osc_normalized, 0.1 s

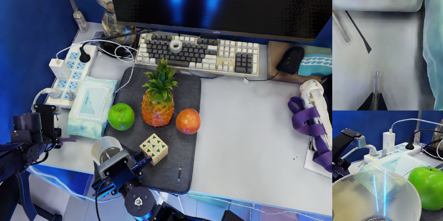R 356 135 103, 80 59 -11, 60 -80 1, 76. L 456 336 13, 58 7 -81, -1 -100 -10, 5. Camera 139 -18 764, 47 0 -88, 1 -100 0

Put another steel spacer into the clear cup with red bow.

[0.000, 0.000, 0.000, 0.000, 0.000, 0.000, 0.21, -0.006, -0.005, 0.035, -0.002, -0.002, 0.003, 1.00]
